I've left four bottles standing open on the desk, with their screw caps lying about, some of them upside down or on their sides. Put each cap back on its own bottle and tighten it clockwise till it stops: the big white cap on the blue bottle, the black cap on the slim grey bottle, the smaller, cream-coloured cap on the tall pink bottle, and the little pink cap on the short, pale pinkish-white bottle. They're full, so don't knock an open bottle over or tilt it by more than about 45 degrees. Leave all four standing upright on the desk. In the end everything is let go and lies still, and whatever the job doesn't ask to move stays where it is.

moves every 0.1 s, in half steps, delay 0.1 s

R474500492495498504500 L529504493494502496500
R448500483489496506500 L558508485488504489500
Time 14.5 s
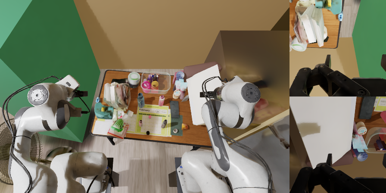C562 R591707359498589545400498500088e576660211 L409702359497587549400497499088e426662208

R423498476484494509500 L588510478482508485500
R434494479488496508500 L576504482486506488500
R430488478487496511500 L582500482485506486500
R427486475485496511500 L588496478484504484500
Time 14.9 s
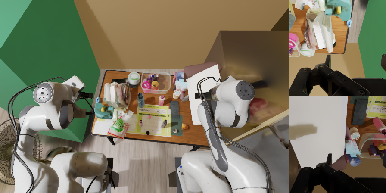C562 R582708357494592540400495498088e578660211 L418705356503590543400502503088e424662209

R415486471483496512500 L600498476479506481500
R433486480487496511500 L579494483484504484500
R430486478487496511500 L581494482482504485500
R427488477483496512500 L586496481480506483500
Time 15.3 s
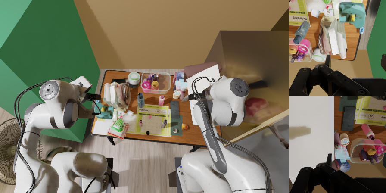C562 R573708354490593535401491496088e580660211 L428706353510592537401508505088e421661209

R416488473481496512500 L600498476477506482500
R433488482484498509500 L579494483483504487500
R431488480484496509500 L581494482483504487500
R426490478482496510500 L586496481481506485500
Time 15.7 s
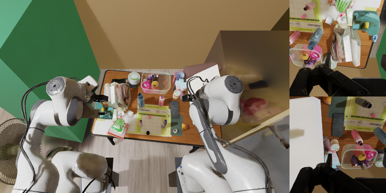C562 R563707350485595528401486494088e583658213 L440708350518594529402516508088e417658212

R419488476480496511500 L595496476480506483500
R433488480484496509500 L578494481483504487500
R440488484485498507500 L570494484484504488500
R446488484485498507500 L562492484484504488500
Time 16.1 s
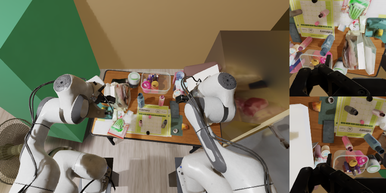C562 R553707347481596521402482492088e584656215 L451709348524595522403523509088e415656215

R449488485485498507500 L560492485486502488500
R453488486487498506500 L555490487486502490500
R460488488489498506500 L549490488489502493500
R465490490491500505500 L541488489489502493500
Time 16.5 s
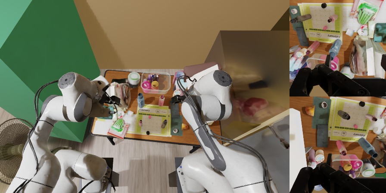C562 R548707346478596517403479491088e585655217 L457710346529594517404527510088e413654217

R469490489491500505500 L539488490492502494500
R469490489491500505500 L537488490492500494500
R471488488491500505500 L534488489492500494500
R471488488491500505500 L534488489492500494500
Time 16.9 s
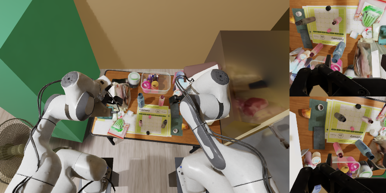C562 R545707345477596514403478491088e586654218 L460711345530594514405529510088e413653219

R476488491493500504500 L529486491492500496500
R481490493494500502500 L523486493494500496500
R484490495 L519486494495500497500
R486490494 L517486494
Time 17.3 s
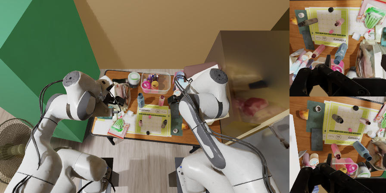C562 R544707345476596513403477491088e586653219 L462711345531594513405530510088e413652219

R487490494 L517486494
R487488494 L517486494
R490490495 L515486495
R493492498 L510492497
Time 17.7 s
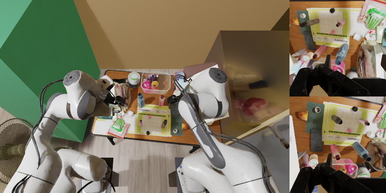C562 R543706344476596512403477491088e586653219 L463709344532594512405531510088e412652220

R496498499 L504496499
hold
hold
hold
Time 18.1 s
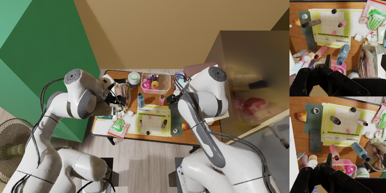C562 R542706344476596511403476492088e586652220 L464709344532594511405531509088e412651221

hold
hold
R492508528501502502460 L510502526500500500476
R484518554501500502460 L522502554500500500476
R476526581501500502460 L535504581500500500479
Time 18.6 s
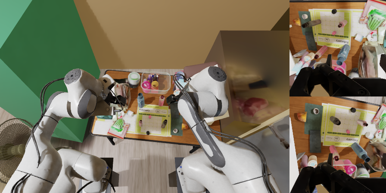C562 R542706345475596511403476492080e585651221 L464709345532594511406531509080e413650222

R477526579500500500471 L532506580502500499488
R471536581501492496481 L535510581494494496500
R466544583502486493491 L533510578489486491500
R463548581503480491500 L533508576486480488500
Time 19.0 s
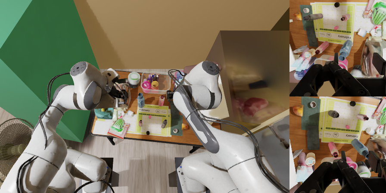C562 R538711355476597510403477492044e583644231 L469710355534594509406534506063e415643233

R459562568505472488500 L530510574483476487500
R456572554506466486500 L526510574481472487500
R459576543505462484500 L521512571481472487500
R462578520505464484500 L517512566481472487500
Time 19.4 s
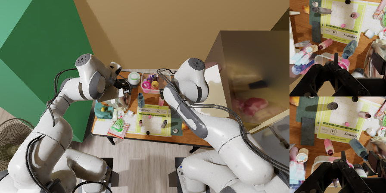C562 R531719361479597507404480481044e581639242 L474711362539592504408539493063e418638243

R466580505507464483500 L515514560482472489500
R468582493508466485500 L513516559482472489500
R481566493508472487500 L507512548487478492500
R486568483509474489500 L506516544487478492500
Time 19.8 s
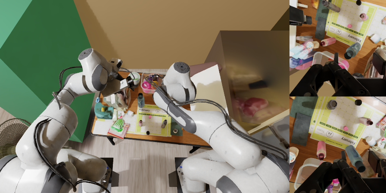C562 R522731360484599503407486466044e579636250 L478713368544590499413543475063e421635254

R488570476509474489500 L506518538487476492500
R486578469509474489500 L506520538484474490500
R491566473510478491500 L502518533489478493500
R493568471510478491500 L501520529487478494500
